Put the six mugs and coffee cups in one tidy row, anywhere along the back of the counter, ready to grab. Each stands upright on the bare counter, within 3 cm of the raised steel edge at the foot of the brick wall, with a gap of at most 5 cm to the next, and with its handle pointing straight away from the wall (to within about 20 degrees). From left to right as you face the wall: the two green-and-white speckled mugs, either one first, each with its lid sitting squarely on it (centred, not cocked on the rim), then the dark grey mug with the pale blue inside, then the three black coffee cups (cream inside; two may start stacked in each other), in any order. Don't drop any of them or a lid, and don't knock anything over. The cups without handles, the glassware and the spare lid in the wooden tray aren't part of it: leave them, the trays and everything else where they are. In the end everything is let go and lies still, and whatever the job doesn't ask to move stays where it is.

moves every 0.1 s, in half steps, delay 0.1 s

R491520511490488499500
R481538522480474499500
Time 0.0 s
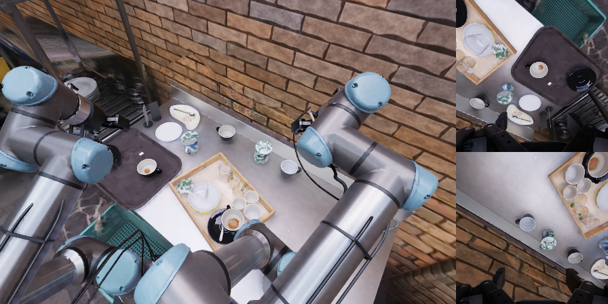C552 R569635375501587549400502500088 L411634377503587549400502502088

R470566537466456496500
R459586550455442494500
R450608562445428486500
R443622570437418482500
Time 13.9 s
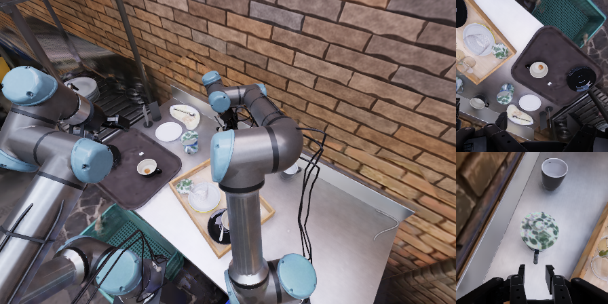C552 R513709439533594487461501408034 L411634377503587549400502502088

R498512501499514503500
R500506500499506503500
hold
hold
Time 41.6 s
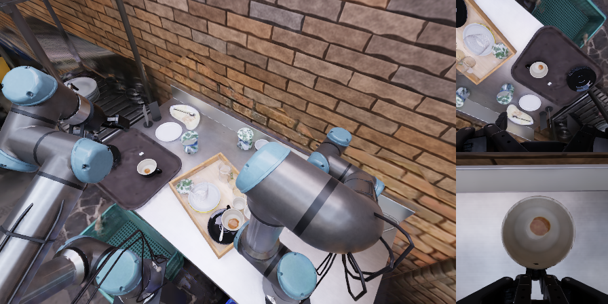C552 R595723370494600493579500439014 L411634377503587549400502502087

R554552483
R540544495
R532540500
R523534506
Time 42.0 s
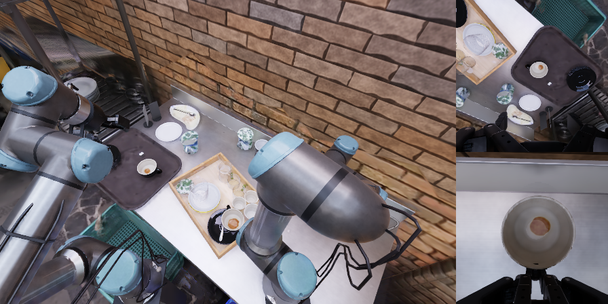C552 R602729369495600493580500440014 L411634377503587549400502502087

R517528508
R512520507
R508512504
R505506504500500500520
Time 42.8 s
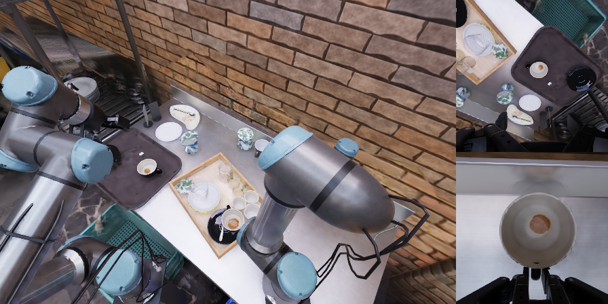C552 R604732369495600493580500440034 L411634377503587549400502502087

hold
hold
R499476503
R497452502
R478426500
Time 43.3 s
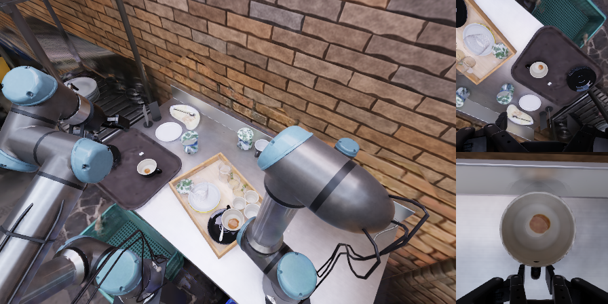C552 R604731370494600493580500440034 L411634377503587549400502502087

R460406498
R423408489502522499500
R391418484502544499500
R365438478502570499500
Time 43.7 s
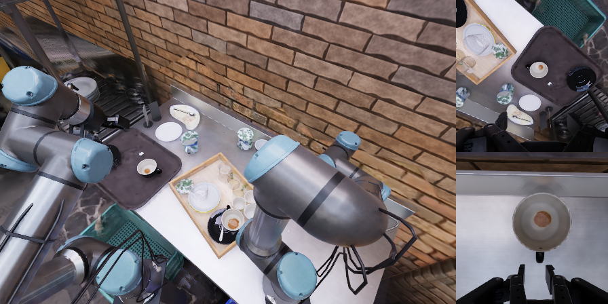C552 R598720369495600493578500437034 L411634377503587549400502502087

R347458470502590499500
R339472469503604498500
R335482466502612496500
R334486465502616496500
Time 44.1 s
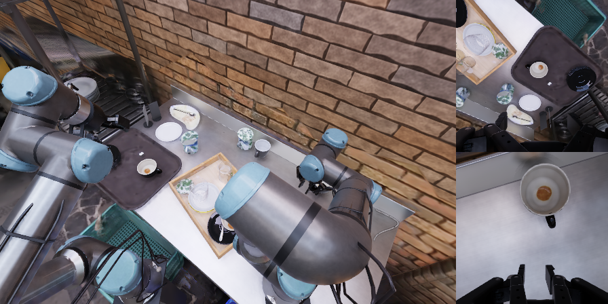C552 R580715366494600496548500413034 L411634377503587549400502502087

R332488466502618496500
R333488463502618496500
R333488463501618497500
R333490463499618496500
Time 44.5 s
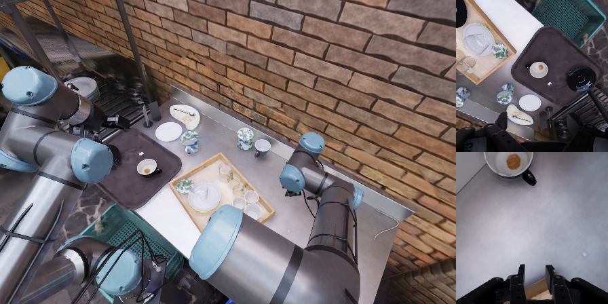C552 R560713362495600500501500400034 L411634377503587549400502502087

R333490463499618496500
R333490463498618497500
R333488463498620497500
R329488461498622497500
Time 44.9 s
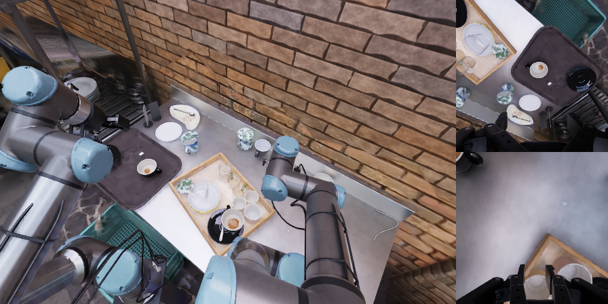C552 R540712359497600502455500411034 L411634377503587549400502502087

R326488460498624497500
R330486462498622497500
R331486464498620497500
R345488467498608497500
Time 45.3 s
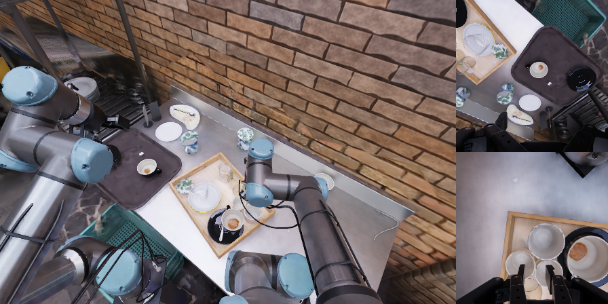C552 R522710355499600501421500439034 L411634377503587549400502502087

R358488468496594498500
R394492475499568498500
R431494484499544498500
R462498490500524500500
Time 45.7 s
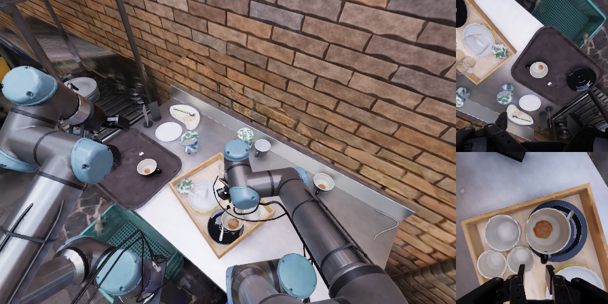C552 R507709351500600501404500471034 L411634377503587549400502502087

R481500496500512500500
R491500497
R494500499
hold
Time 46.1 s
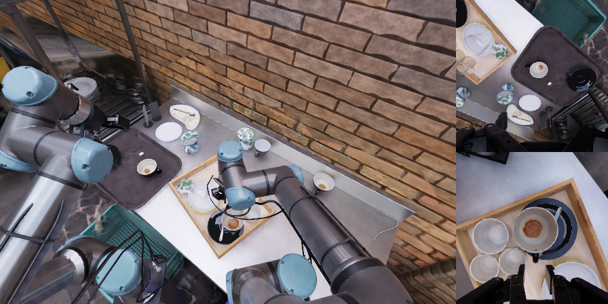C552 R505709351500600501403501476034 L411634377503587549400502502087

hold
hold
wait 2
R500530500498494501500
R498558501498490501500
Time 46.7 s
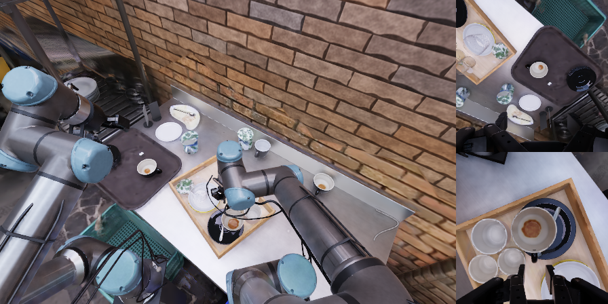C552 R504709351500600501403500476034 L411634377503587549400502502087

R499580498498490501500
R498590497498492501500
R499582496
R501572497
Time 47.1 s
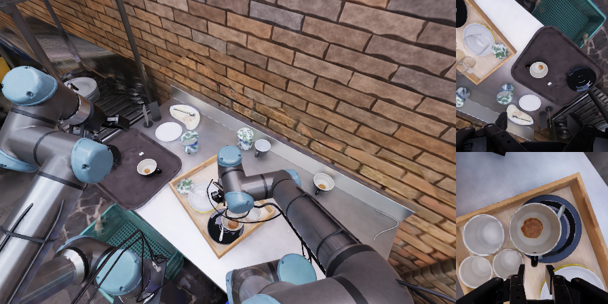C552 R504718351500600500404500472034 L411634377503587549400502502087

R501554497499500498466
R501540497499500498466
R501526497499500498466
R501516497
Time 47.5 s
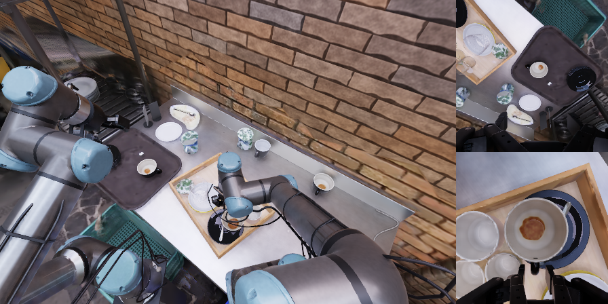C552 R504724351500600500404500472019 L411634377503587549400502502087

R501508497500500500481
R502506496500500500486
R502490496500500500487
R502476496500500500487
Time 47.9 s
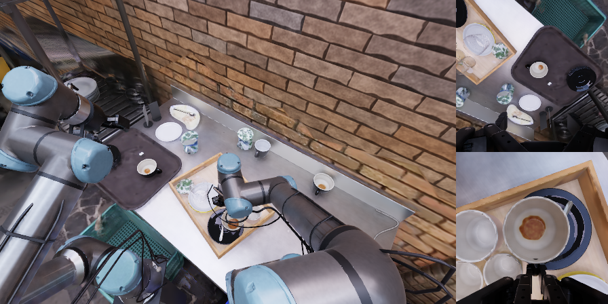C552 R504725351500600500404500472013 L411634377503587549400502502087

R502450496
R500426500
R500406500
R500392500
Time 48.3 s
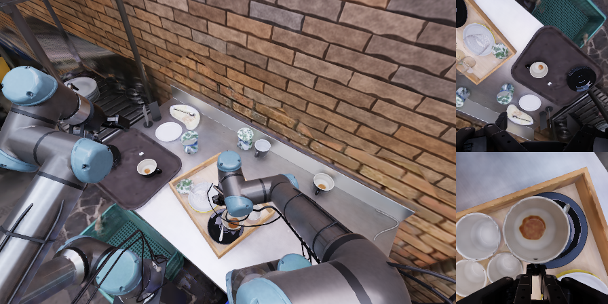C552 R504719351500600500404500472013 L411634377503587549400502502087

R500412500
R502438499
R501462497
R501480497
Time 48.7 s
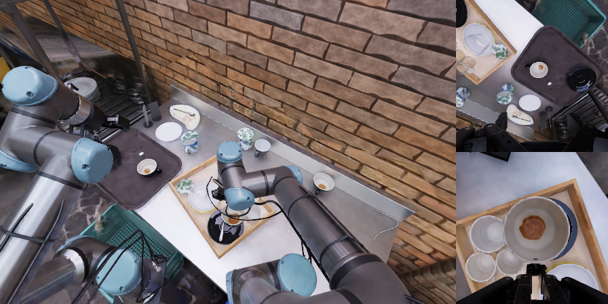C552 R504709351500600500404500472013 L411634377503587549400502502087

R500490500
R500496500
hold
hold
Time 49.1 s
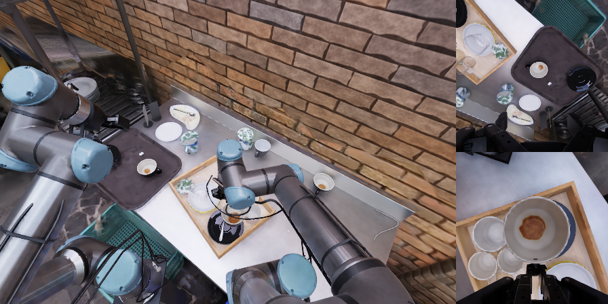C552 R504708351500600500404500472013 L411634377503587549400502502087

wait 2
R516488506500492500490
R533474514500484500490
R559474523500458500490
R582478532500436500490
R595488537500418500490
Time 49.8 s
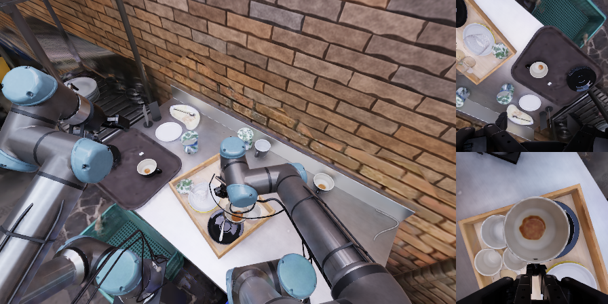C552 R509705353500600500408500462013 L411634377503587549400502502087

R604498541499406498490
R610506542499398498490
R612514541499396498490
R614520541500394500490
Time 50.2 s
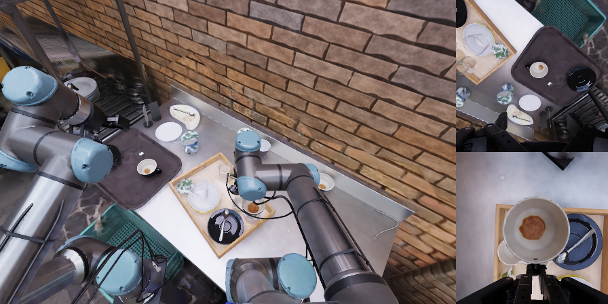C552 R521705358500600500430500429013 L411634377503587549400502502087

R613522542500394500490
R613526542500394500490
R612528541500392500490
R612528541500392500490
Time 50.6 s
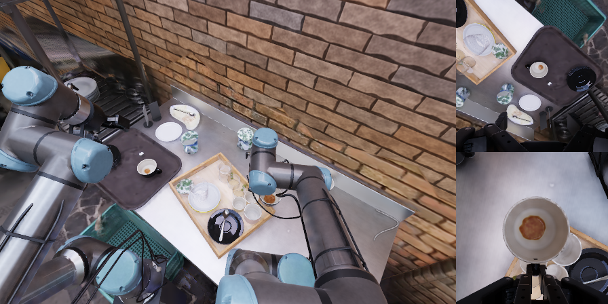C552 R535707363500600501467501406013 L411634377503587549400502502087

R612530541500392500490
R610530542497394499490
R610532542497394499490
R609534544499394498490
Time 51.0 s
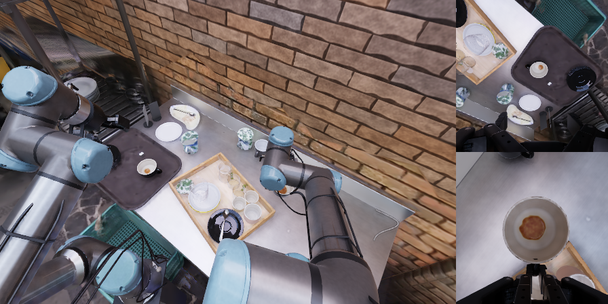C552 R548711368500600500511500401013 L411634377503587549400502502087

R611534546500394500490
R609538547500392500490
R606542547500392500490
R603546549500406500490
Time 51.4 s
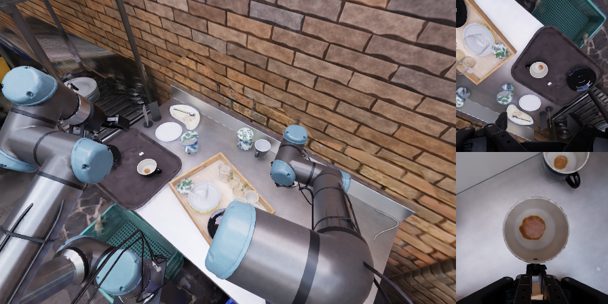C552 R561715374500600500553500415013 L411634377503587549400502502087

R600550548500418500490
R590552548500444500490
R581552545500464500490
R566550540500480500490
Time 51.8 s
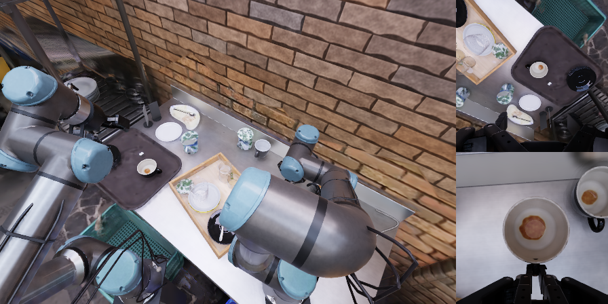C552 R573721380500600500577500436013 L411634377503587549400502502087

R555546535500490500490
R542542530
R533538524
R523532520
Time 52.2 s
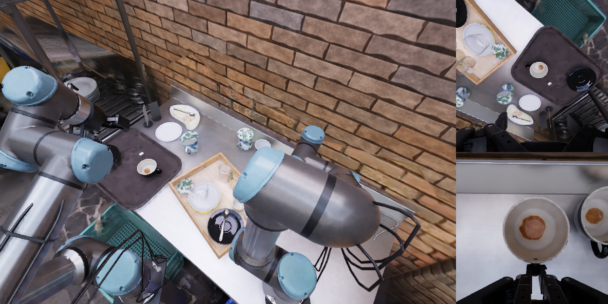C552 R579726384500600500579500439013 L411634377503587549400502502087

R518528517
R512520511
R507514507
R505506504500500500517
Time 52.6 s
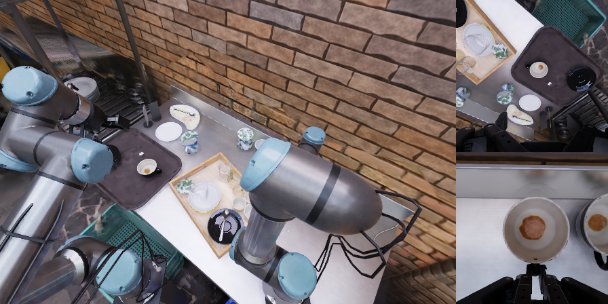C552 R581729385500600500580500439013 L411634377503587549400502502087

R502502503500500500517
R501500502498500501517
R500500500498500501517
R499500498498500501509
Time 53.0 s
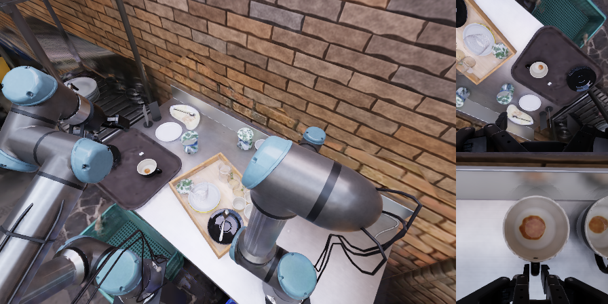C552 R581729386500600500580500439030 L411634377503587549400502502087

hold
hold
hold
hold
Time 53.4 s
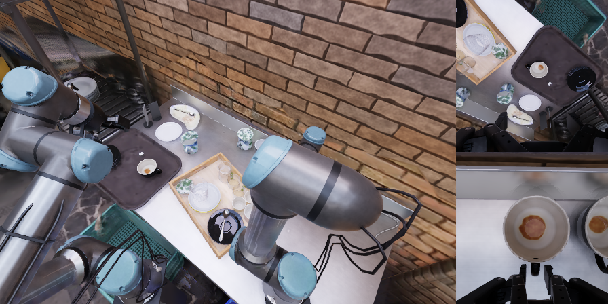C552 R581729386500600500580500439030 L411634377503587549400502502087

hold
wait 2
R505474497 L504522507496514501500
R509452492 L508546512489528502500
R531430474 L513578520482548502500
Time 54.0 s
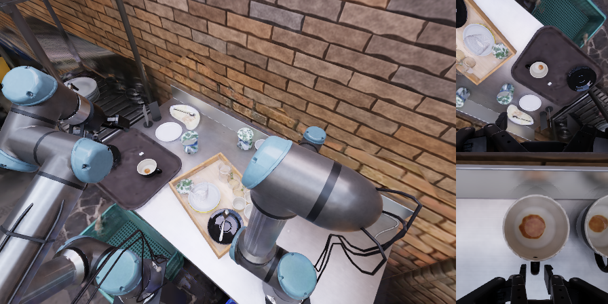C552 R581728385500600499580500439030 L411635378504588548400502505087

R550414457 L518604527476564504500
R583414427 L522630533471582507488
R611418404 L525648537467594512488
R634432384 L527662540468602517478
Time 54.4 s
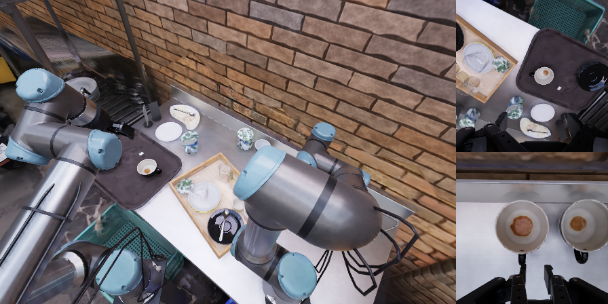C552 R588718379500600500580500439030 L414648381513592536405501533087

R648444369 L525668541467606520478
R655458357 L526672543468608524476
R660468354 L526674543470610527480
R662474350 L526676543475610531476
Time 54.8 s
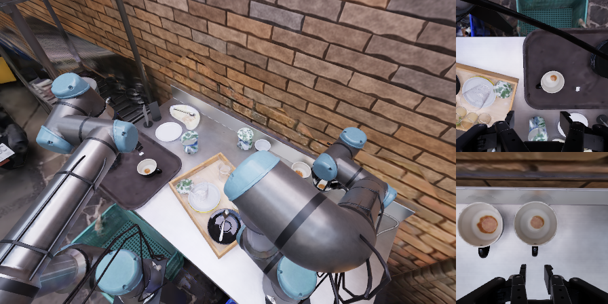C552 R607711364500600500580500439030 L417668386516597516429500570065

R664478349 L525676544477610534480
R665480348 L525676544481610537476
R666480350 L523676545485610539480
R667478351 L522666543491606537485
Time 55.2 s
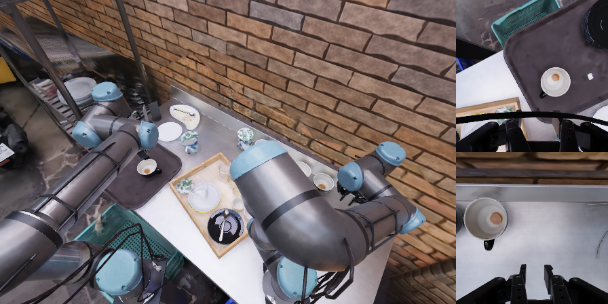C552 R627708346500600500580500439030 L420690392505600502467500595045

R666480352 L521658542496600537488
R654482363 L519638535500586532495
R640484372 L517622532501572526500
R619486391 L513586523501550519500
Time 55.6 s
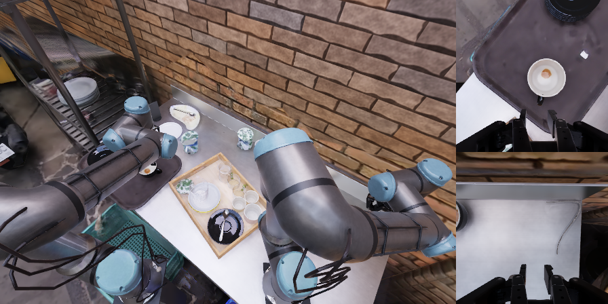C552 R646706329500600500580500439030 L422708397491600501507499600034

R603490406 L507556514501532512500
R572494435 L504532507500518507500
R546496457 L502516503499508503500
R525498476 L501508502
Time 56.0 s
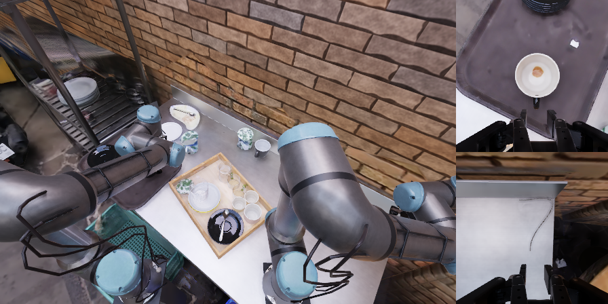C552 R658704319500600500580500439030 L423714398487599503520500598034

R514500488 L500504500
R507502496
R503502498
hold
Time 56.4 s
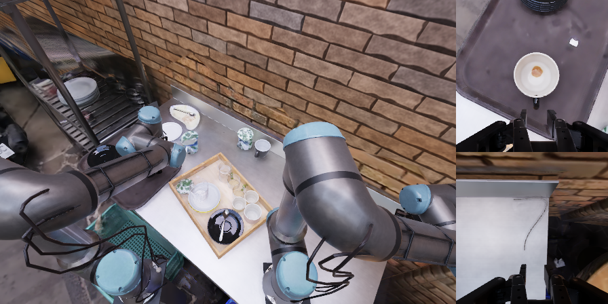C552 R659704317500600500580500439030 L423715398487599503521500598034

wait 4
L497528502
L492556506500496500500
L490576507
L487588506
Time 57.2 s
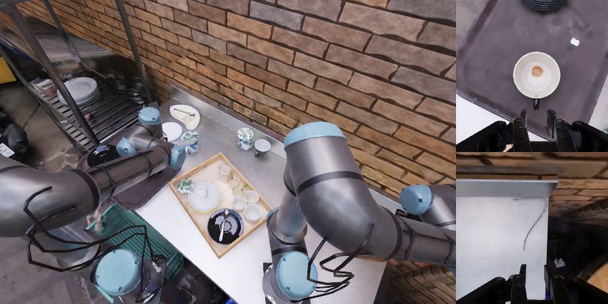C552 R659704317500600500580500439030 L423719399487599503520500598034

L488580503
L489570502
L493552500500500500466
L496538501500500500466
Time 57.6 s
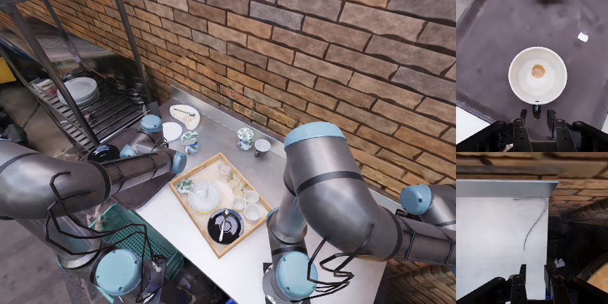C552 R659704317500600500580500439030 L421728399486599503519500598034

L497524499500500500466
L498514501
L498508501500500500476
L498504501500500500487
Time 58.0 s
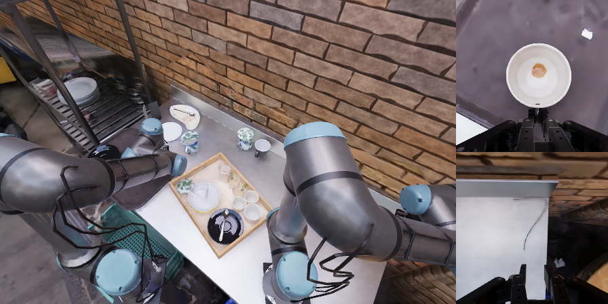C552 R659704317500600500580500439030 L421730399487599503519500598013

L499490498498500501487
L499476498498500501487
L499450498
L499426503
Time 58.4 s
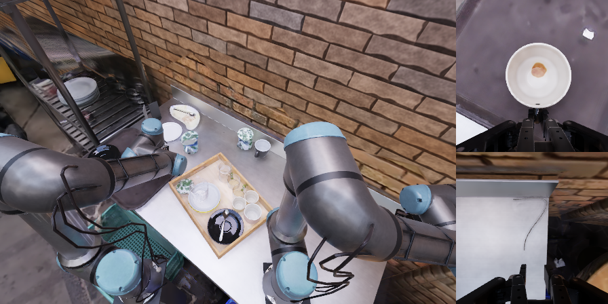C552 R659704317500600500580500439030 L421729399486599502519501598013

L501404504
L499390503
L499410503
L501436502
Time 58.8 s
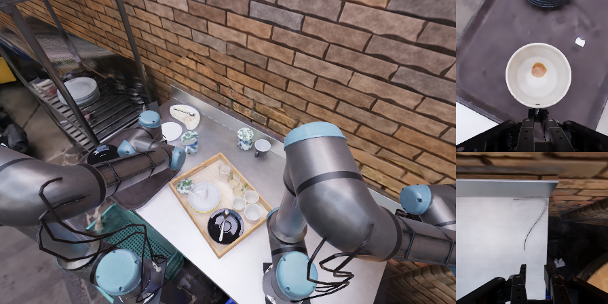C552 R659704317500600500580500439030 L421718399486599502519501598013

L501462502
L501480502
L499488503
L499494503
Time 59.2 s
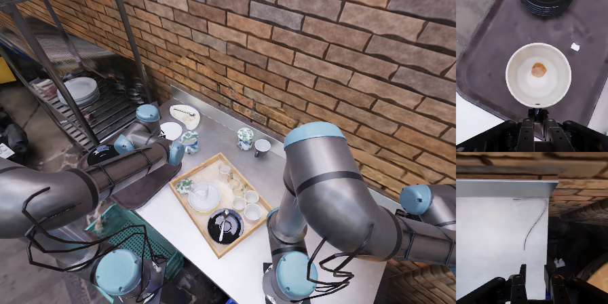C552 R659704317500600500580500439030 L421714399486599502519501598013

L499496503
hold
hold
hold
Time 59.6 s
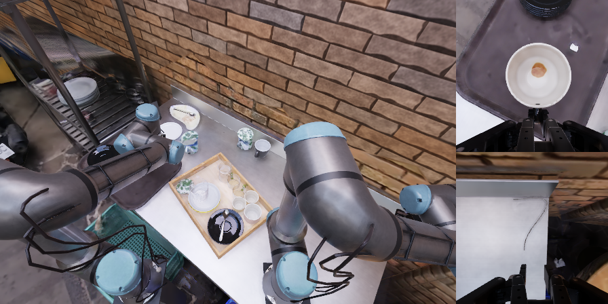C552 R659704317500600500580500439030 L421713399486599502519501598013

hold
L514484500500504500490
L529468500500508500490
L560458500500522500490
L589454500500534500490
L625456500500552500490
L654460500500564500490
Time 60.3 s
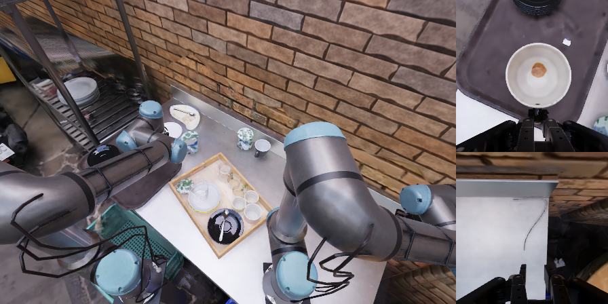C552 R659704317500600500580500439030 L429708400486599504528500596013

L680466499500576500490
L697472500500582500490
L706478499500586500490
L712482500500588500490
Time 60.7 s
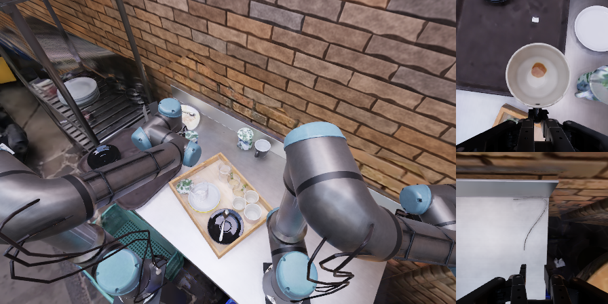C552 R659704317500600500580500439030 L450704400488599508557500582013

L714486499500588500490
L716486499500590500490
L718488498500590500490
L718488498500590500490
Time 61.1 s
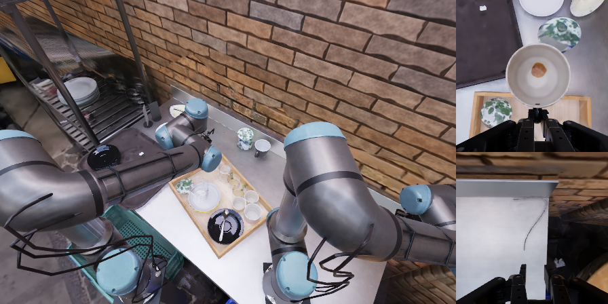C552 R659704317500600500580500439030 L476702400492599512583500556013

L718488498500590500490
L718488498500590500490
L718488498500590500490
L718490498500590500490
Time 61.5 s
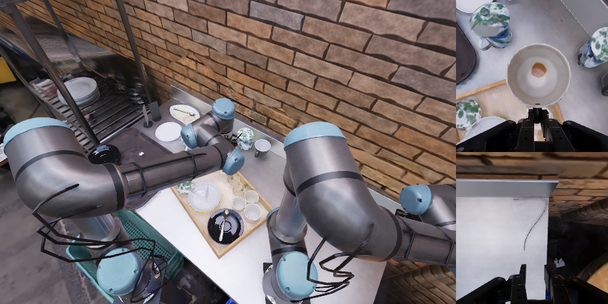C552 R659704317500600500580500439030 L502700401497599514598500521013

L718498498500590500490
L718508498500590500490
L712532500500590500490
L707554503498590501490
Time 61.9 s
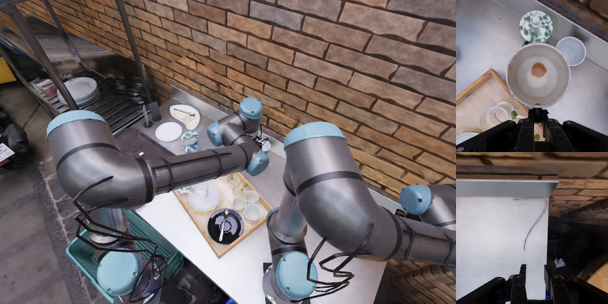C552 R659704317500600500580500439030 L528700401502599514599500483013

L682582505498586501490
L660602508498582501490
L624612508500564500490
L594616507499548498490
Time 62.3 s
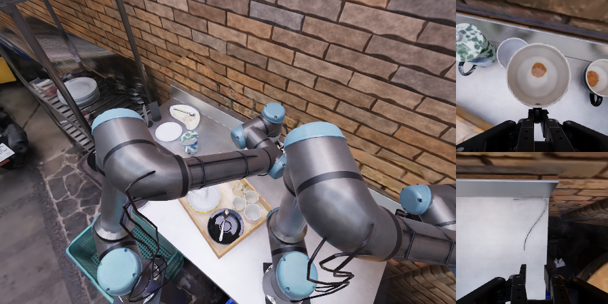C552 R659704317500600500580500439030 L551711402507599512585500448013

L565608507499530498490
L545598506500516500490
L529584504500508500490
L519574504
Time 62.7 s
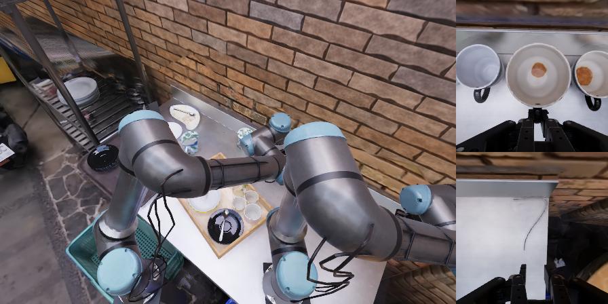C552 R659704317500600500580500439030 L557722403509599511580500440013

L514560503
L509552503
L506544501
L503538501
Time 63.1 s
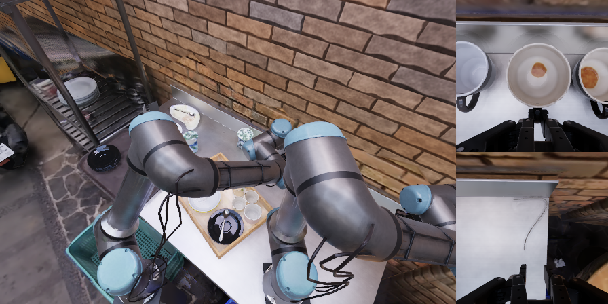C552 R659704317500600500580500439030 L559729404509599512580500440013

L502528499
L500520500
L499512498498500501521
L499508498498500501521
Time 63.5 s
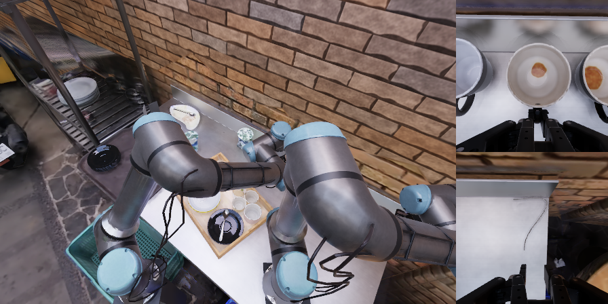C552 R659704317500600500580500439030 L559731404509599512580500440013

L499506498498500501521
L499504498498500501521
L499504498498500501517
hold
